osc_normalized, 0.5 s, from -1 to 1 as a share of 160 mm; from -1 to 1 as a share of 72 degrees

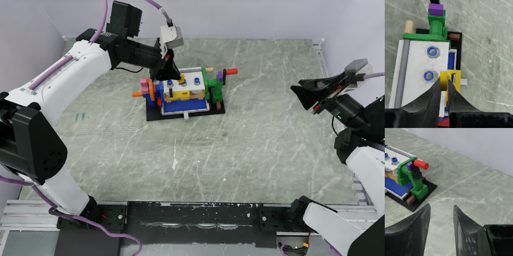R 342 -293 232, 78 63 -1, 63 -78 -1, 29. L 397 47 200, 14 -85 -51, -98 -20 7, 8. Camera 1 -1 720, 39 1 -92, 1 -100 0

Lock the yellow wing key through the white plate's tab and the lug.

[0.000, -0.001, 0.001, 0.000, 0.000, 0.000, 0.34, -0.001, 0.000, -0.003, -0.001, -0.002, 0.000, 1.00]
